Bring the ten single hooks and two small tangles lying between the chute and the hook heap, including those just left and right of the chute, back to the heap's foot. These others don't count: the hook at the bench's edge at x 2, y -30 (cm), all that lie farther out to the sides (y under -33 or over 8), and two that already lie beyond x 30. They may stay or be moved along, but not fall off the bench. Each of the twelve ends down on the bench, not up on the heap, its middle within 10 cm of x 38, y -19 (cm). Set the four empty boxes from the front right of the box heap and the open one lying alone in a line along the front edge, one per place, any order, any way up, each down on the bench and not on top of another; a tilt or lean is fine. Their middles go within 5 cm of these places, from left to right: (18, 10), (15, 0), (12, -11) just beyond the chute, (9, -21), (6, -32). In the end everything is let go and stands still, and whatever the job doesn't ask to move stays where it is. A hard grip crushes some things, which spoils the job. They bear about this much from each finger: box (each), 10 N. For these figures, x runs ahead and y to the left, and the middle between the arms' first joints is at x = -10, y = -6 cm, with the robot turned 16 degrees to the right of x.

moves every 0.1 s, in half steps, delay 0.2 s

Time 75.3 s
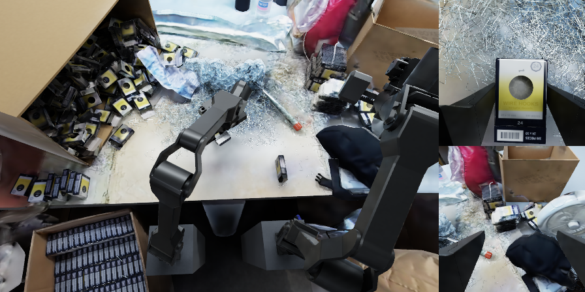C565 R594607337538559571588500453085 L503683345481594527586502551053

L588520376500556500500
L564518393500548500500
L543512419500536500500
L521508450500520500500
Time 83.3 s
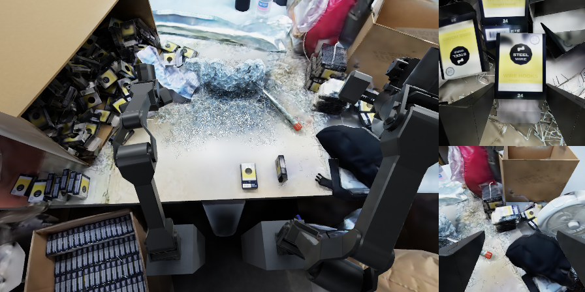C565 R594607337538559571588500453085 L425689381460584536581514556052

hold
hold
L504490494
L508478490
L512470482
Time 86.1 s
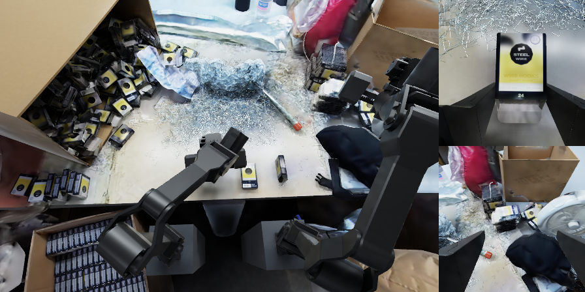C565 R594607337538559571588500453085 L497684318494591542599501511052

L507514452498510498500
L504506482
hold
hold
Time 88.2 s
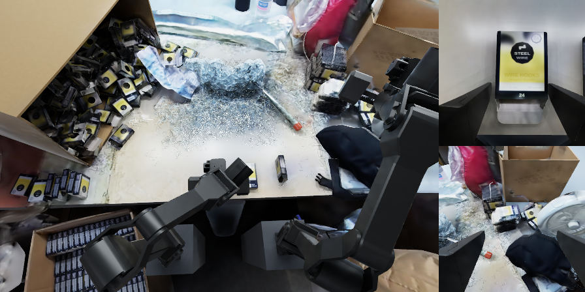C565 R594607337538559571588500453085 L499691306499591541600499504065

hold
L498478500
L498456500
L500432500
L500422498
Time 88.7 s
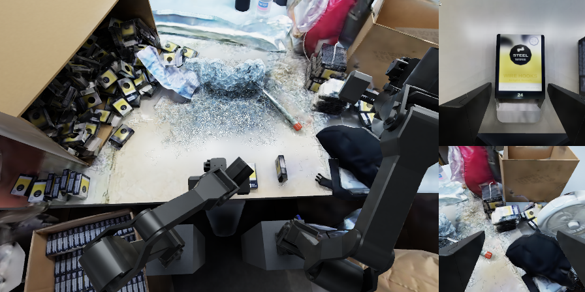C565 R594607337538559571588500453085 L499689307499591540600499505065

L502450498
L500484500
hold
hold
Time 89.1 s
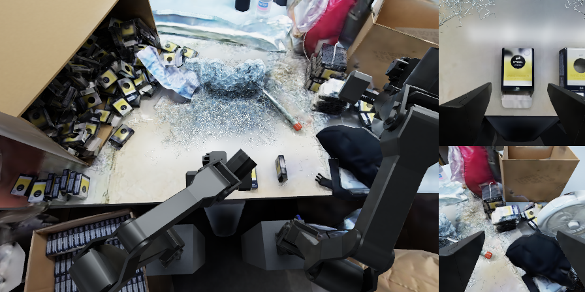C565 R594607337538559571588500453085 L499678307499591540600499504065

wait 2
L498500504500498500500
L496498522502494498500
L491492548504488498500
L483490576506482498500
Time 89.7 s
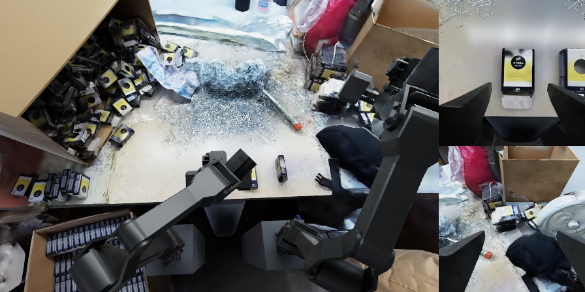C565 R594607337538559571588500453085 L499678308498591541600499507065

L470490597508478498500
L452490615510474498500
L430490627512470498500
L406492634512468500500
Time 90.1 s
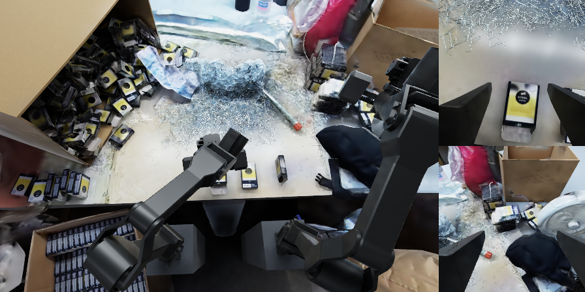C565 R594607337538559571588500453085 L493676326493589544598497521065

L380496634512466502500
L358500629514466504500
L338504615514464504500
L326508597512466506500
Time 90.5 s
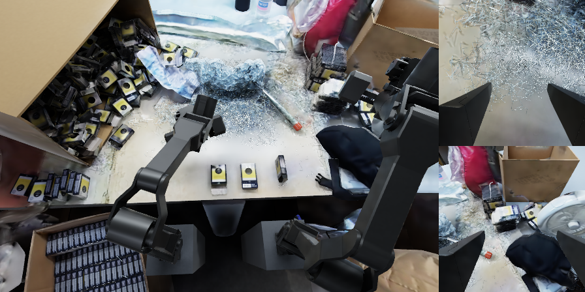C565 R594607337538559571588500453085 L470676352482585549590495543065

L317510577512468508500
L323510555510472508500
L339510535508474508500
L362508521506478508500
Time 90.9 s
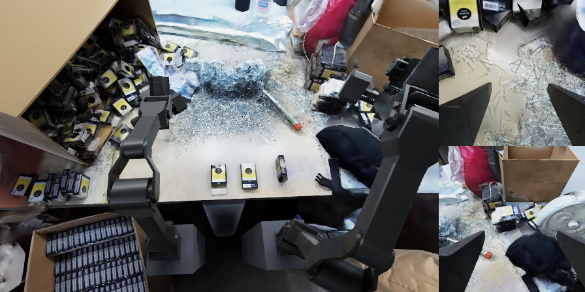C565 R594607337538559571588500453085 L435679368466580549578494562065

L396508510504484506500
L438504503502492504500
L478502502
hold
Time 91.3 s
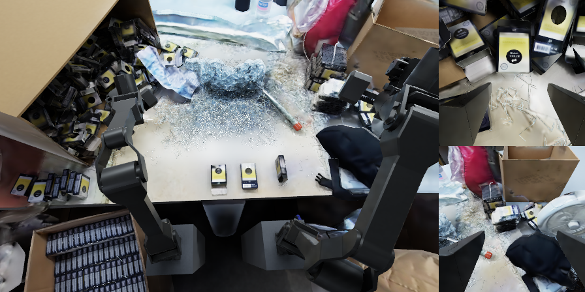C565 R594607337538559571588500453085 L413681370458578547570495571065

hold
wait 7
L494506506496498498500
L484524518488498496500
L476542524480500494500
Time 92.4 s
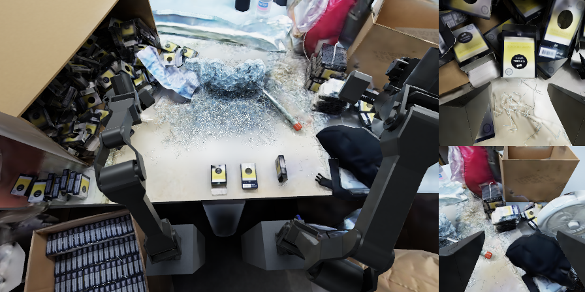C565 R594607337538559571588500453085 L413681371458578547571496571065

L478540520482500494500
L492520510492500498500
L498506502
hold
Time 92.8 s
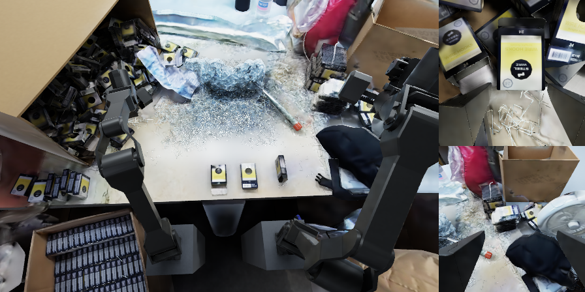C565 R594607337538559571588500453085 L409687375461584538570501571065

hold
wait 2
L500500498500500500486
L500500498500500500486
hold
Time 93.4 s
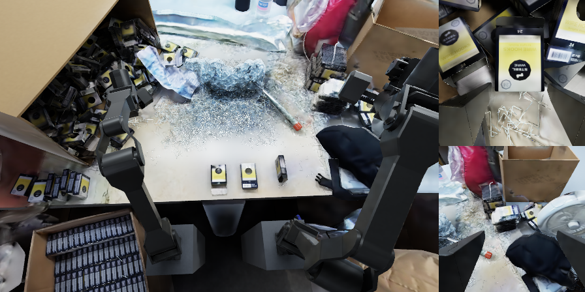C565 R594607337538559571588500453085 L409688375460584538571501571056

hold
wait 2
L506490496
L510480490
L516472484
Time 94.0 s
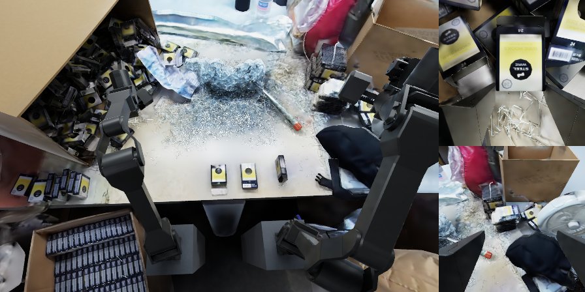C565 R594607337538559571588500453085 L409688375460584538571501571052

L520468482
L528454473
L533446465
L522464478
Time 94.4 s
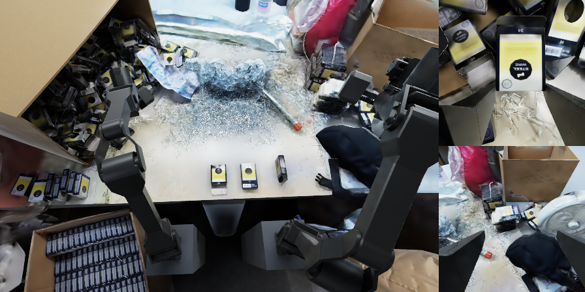C565 R594607337538559571588500453085 L413682371460583538571501571052

L510488492
hold
hold
hold
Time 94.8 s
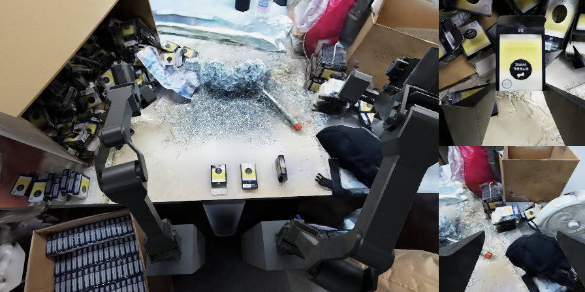C565 R594607337538559571588500453085 L416676368460583538571501571052

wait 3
L508498498498502498500
L534492487498506498500
L567488471498514498500
L597486454496524496500
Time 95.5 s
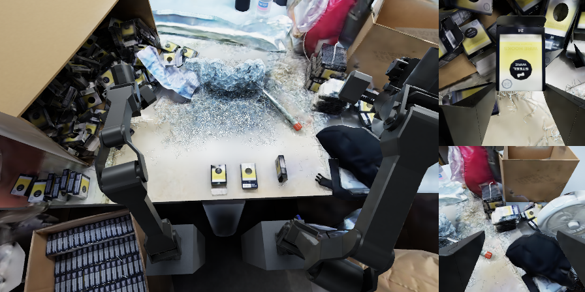C565 R594607337538559571588500453085 L418675367461584538571501570052

L617486434494530496500
L628490414492534496500
L630502396492536496500
L624510380492538496500
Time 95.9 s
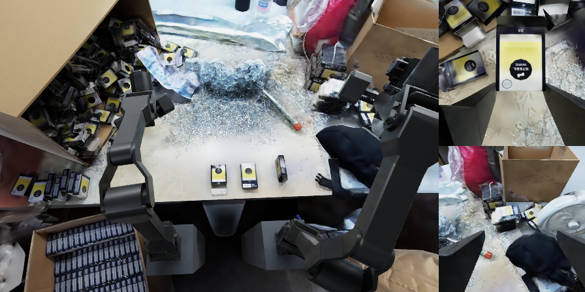C565 R594607337538559571588500453085 L437672357469586541582501558052

L612524368490540496500
L596534364490540496500
L576544369492538496500
L558550379492534498500
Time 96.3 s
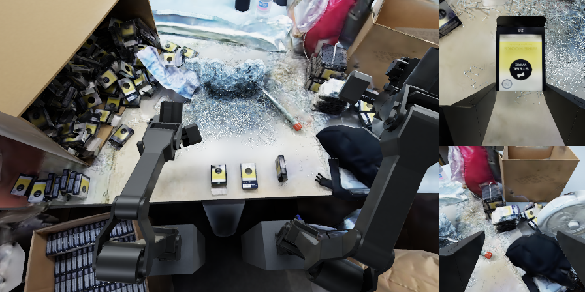C565 R594607337538559571588500453085 L461674332483589543594501534052

L542550393492530498500
L528546413494526498500
L519536436496520498500
L509522462496512500500
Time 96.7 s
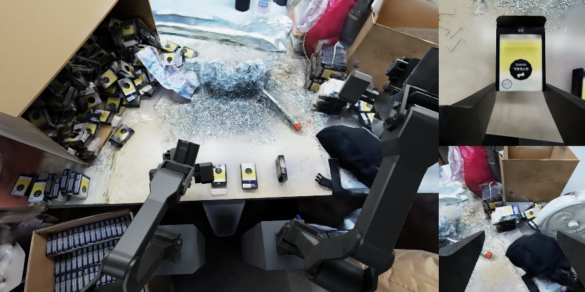C565 R594607337538559571588500453085 L472684307495591540599501510052

L504510486
hold
hold
hold
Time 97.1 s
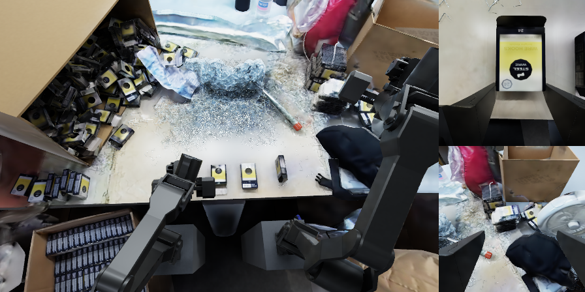C565 R594607337538559571588500453085 L473687303497592539600501505052

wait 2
L500508500
L500524500
L500528500
L500516500
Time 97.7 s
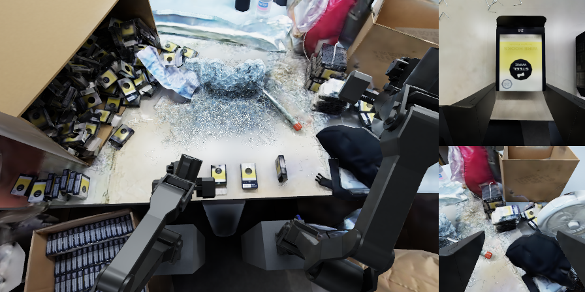C565 R594607337538559571588500453085 L473689303498592539600501505052

hold
hold
hold
hold
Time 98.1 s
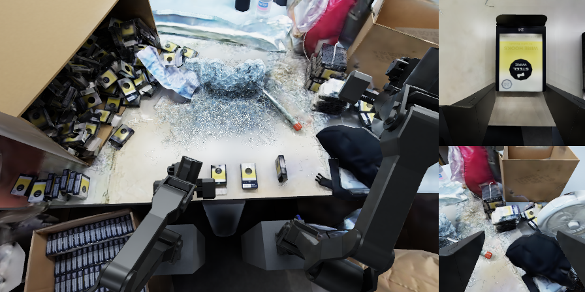C565 R594607337538559571588500453085 L473691303498592540600500505053

hold
L500502498500500500514
L500502498500500500514
L500502498500500500507
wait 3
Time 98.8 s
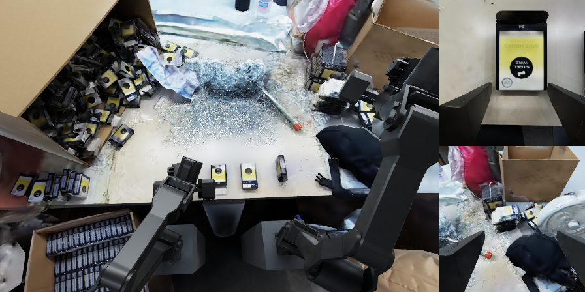C565 R594607337538559571588500453085 L473691302498592539600501505065

hold
L500476500
L500456500
L500432502
L500422500
L498450500
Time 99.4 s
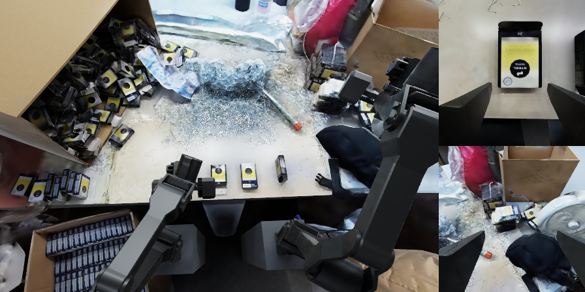C565 R594607337538559571588500453085 L473684303498592539600500505065

L498484500
hold
hold
hold
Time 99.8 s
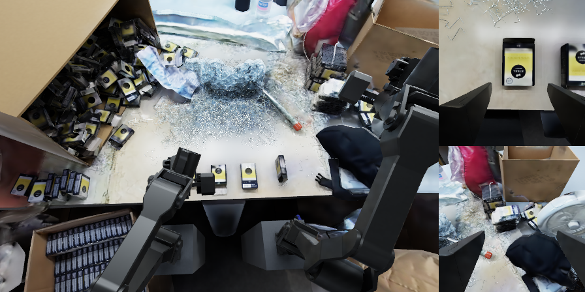C565 R594607337538559571588500453085 L473677303498592540600500505065

L500496504
L498490514500494500500
L493478532500484498500
L485468548500476496500
L475460564500468496500
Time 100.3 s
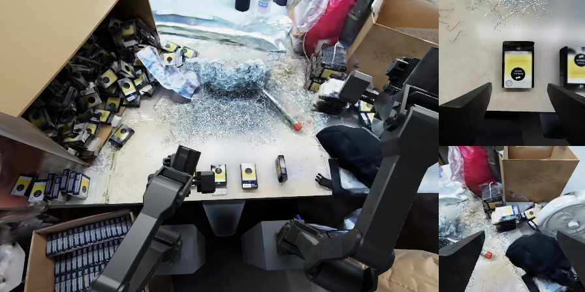C565 R594607337538559571588500453085 L473676305497592539600500507065

L467458581500464494500
L458460593502458494500
L444464603502454494500
L430470609502450494500
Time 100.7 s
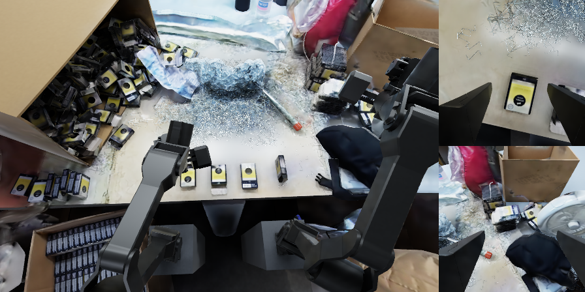C565 R594607337538559571588500453085 L466668321490592537594497533065

L412480614502448494500
L398490612502448494500
L384502606502448494500
L374514594502448494500
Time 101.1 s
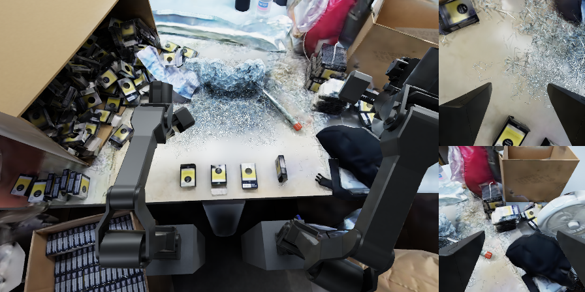C565 R594607337538559571588500453085 L450664343481592533576493564065

L365524582504448494500
L363532568504452496500
L367538552504456496500
L377540538504460496500
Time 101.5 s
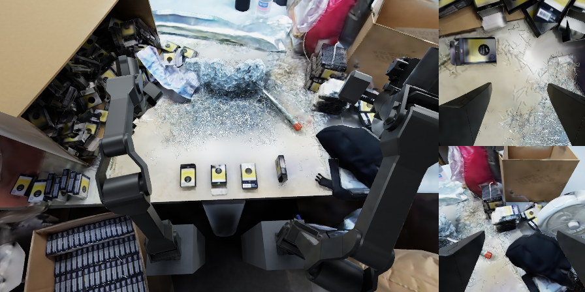C565 R594607337538559571588500453085 L427667358474593527553490584065

L390538526504466496500
L410536516502472498500
L434528507502480498500
L460518505502488500500
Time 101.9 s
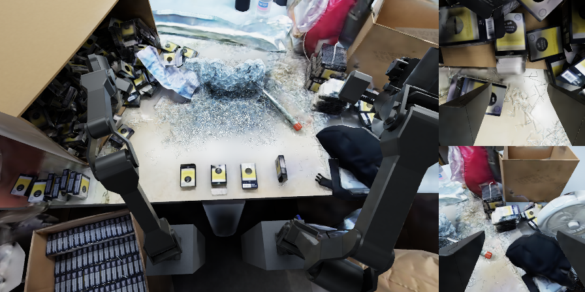C565 R594607337538559571588500453085 L402677366470593521526487596065

L484506502
hold
hold
hold
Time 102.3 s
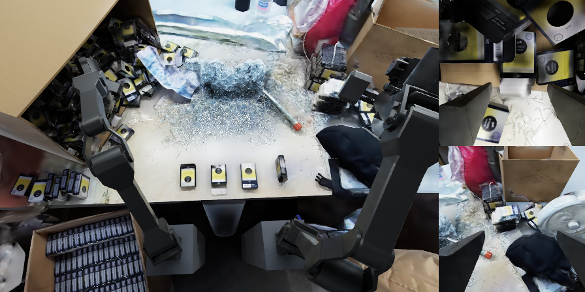C565 R594607337538559571588500453085 L397679366469593520521486597065

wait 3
L494506512
L485520538498498506500
L477532558496498512500
L483530550496498510500
L492514522
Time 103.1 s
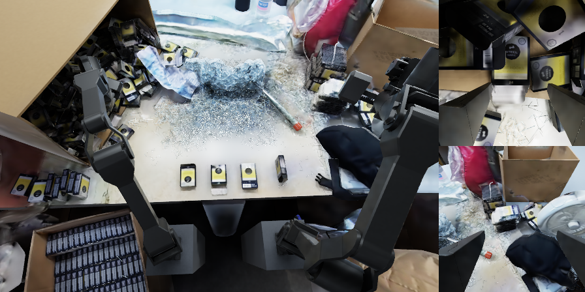C565 R594607337538559571588500453085 L394682373465592519521488597065

L498504504
hold
hold
hold
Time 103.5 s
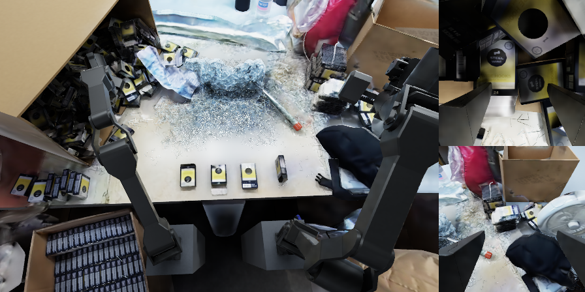C565 R594607337538559571588500453085 L393684376463591518521489597065

L500502500
L500506500
L500506500
L500504500
hold
hold
hold
L500504498
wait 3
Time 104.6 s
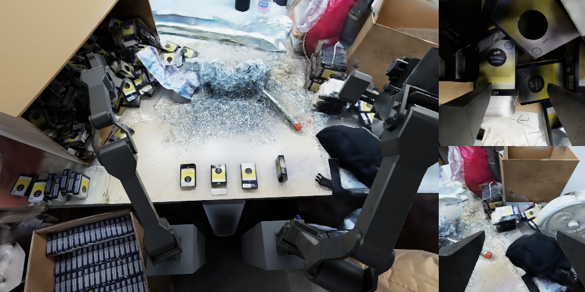C565 R594607337538559571588500453085 L393684376463591518521489597065

hold
L506502494500506500500
L518502486500518500500
L524504482498522500500
L516504488498514500500
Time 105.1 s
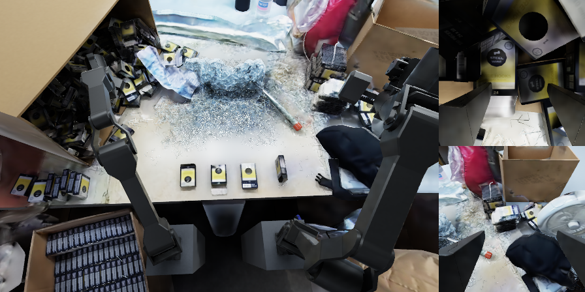C565 R594607337538559571588500453085 L394684375463591520525489596065

L504502496
L504504498
hold
L504504500
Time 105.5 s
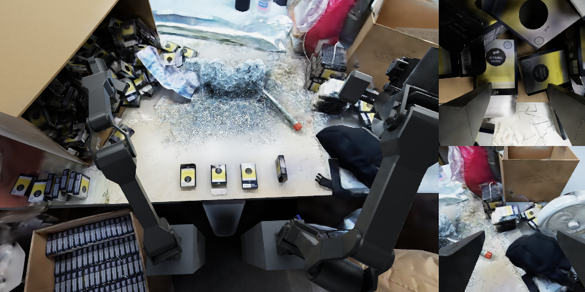C565 R594607337538559571588500453085 L396684373464591522531489595065

L502502500
hold
hold
hold
hold
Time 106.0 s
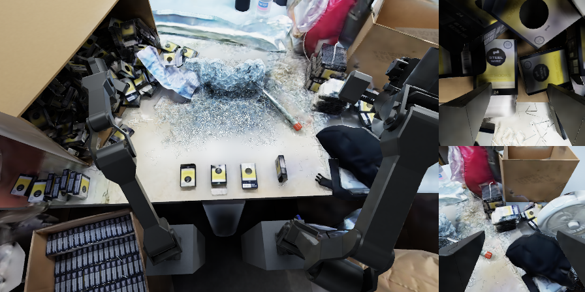C565 R594607337538559571588500453085 L396684373464591522531489595065

L506492482494500500500
L515476450480500502500
L515466440476500502500
L505474466488500502500
L498486496
L498494502
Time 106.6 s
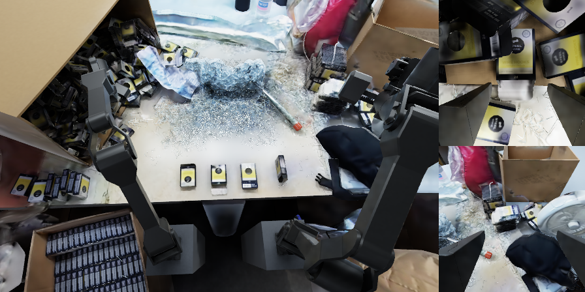C565 R594607337538559571588500453085 L399681365465593511531501595065

L498494502
L498494502
L498496502
L498496502
L498496500
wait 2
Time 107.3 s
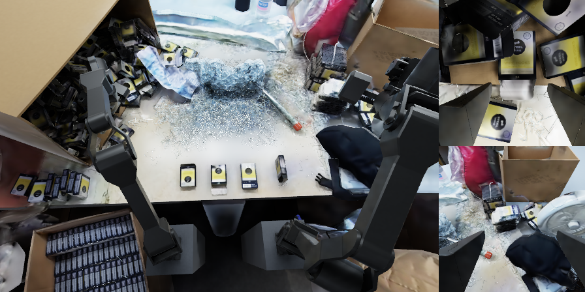C565 R594607337538559571588500453085 L398680365464593511531500595065

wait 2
L490518502498498500500
L472548509496496500500
L466558509496494498500
L480534504
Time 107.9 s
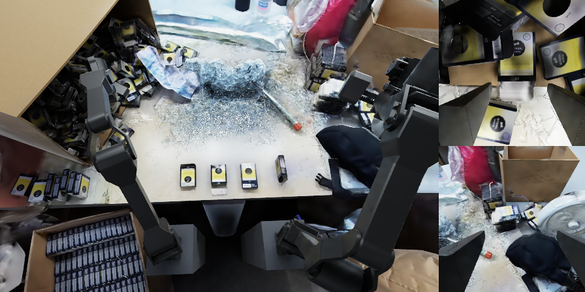C565 R594607337538559571588500453085 L397682365464593511530501595065

L496508502
hold
hold
hold
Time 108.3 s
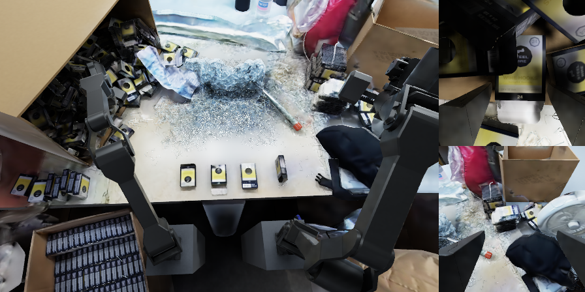C565 R594607337538559571588500453085 L394689366465593508529502596065

hold
hold
L500500500500500500487
L500500500500500500487
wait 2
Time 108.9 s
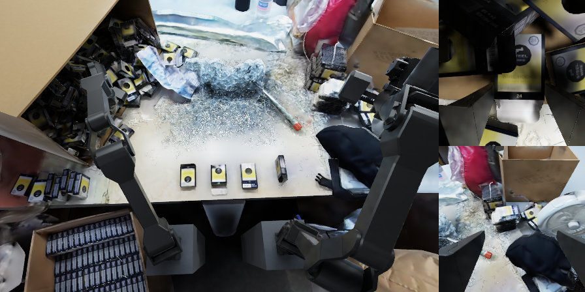C565 R594607337538559571588500453085 L394689366465593508529502596052

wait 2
L504490506502494500500
L506482508500488500500
L514480504500488500500
L522484498500492500500
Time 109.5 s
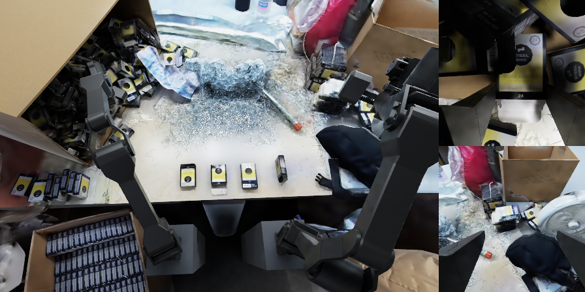C565 R594607337538559571588500453085 L394687366465593508526502596052

L524488496
L522488496500496500500
L520490494
L518490496500496500500
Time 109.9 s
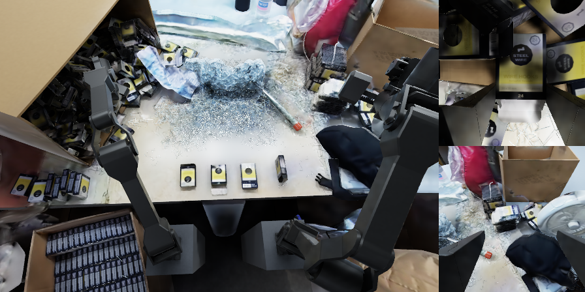C565 R594607337538559571588500453085 L399684366464593506521502598052

L516490496500496500500
L508494498
L526480488500504500500
L546464479498508500500
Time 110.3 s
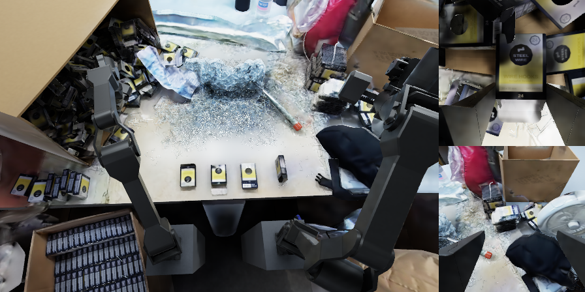C565 R594607337538559571588500453085 L402682365464593505519502598052

L536472485500506500500
L512488496
L496500498
hold
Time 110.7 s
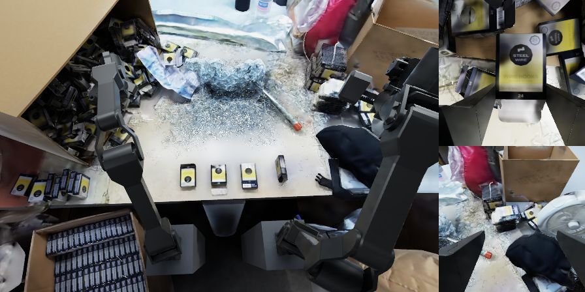C565 R594607337538559571588500453085 L408677363464593506522502597052

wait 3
L500498498500502500500
L506494494500506500500
L512490484498512498500
L516486474496518498500
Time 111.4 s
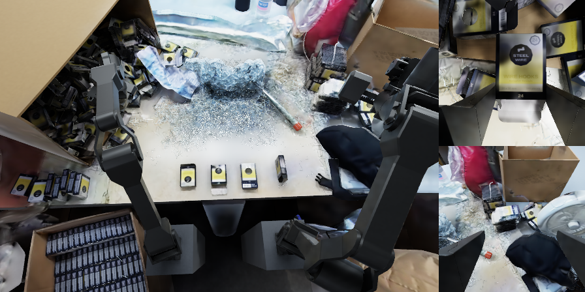C565 R594607337538559571588500453085 L408677362464593506523502597052

L521484466496524496500
L527482457498528496500
L533482449498534496500
L535486441496536496500
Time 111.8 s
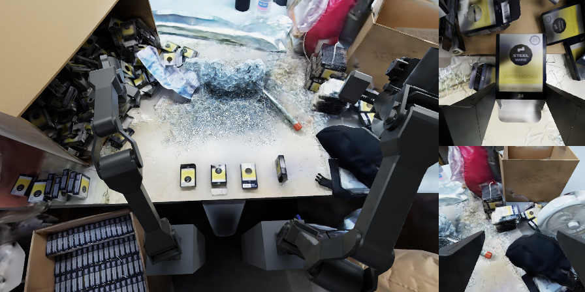C565 R594607337538559571588500453085 L412674356468594510538503592052

L541488435498540496500
L545492429498544496500
L549498425500546496500
L551504423500546498500
